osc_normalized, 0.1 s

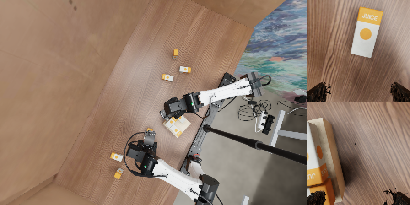R 276 15 134, 16 25 -95, 87 -50 2, 61. L 320 260 135, 12 -8 -99, -95 -29 -10, 60. Camera 366 72 964, 3 -6 -100, -90 -44 0

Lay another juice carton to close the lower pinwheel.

[0.043, -0.073, -0.013, -0.007, 0.011, -0.084, -0.36, 0.005, -0.011, -0.011, 0.014, -0.005, -0.019, -0.35]
